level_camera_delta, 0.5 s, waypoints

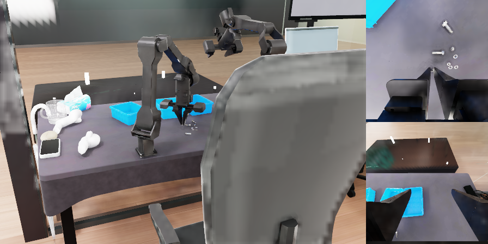R 165 251 1564, -28 66 70, 93 1 36, 85. L 0 493 1303, 0 100 -1, 95 0 -30, 5. Camera 521, 0 35 94, 100 0 0

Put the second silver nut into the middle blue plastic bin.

R500500500500500500500 L455430639530508496496
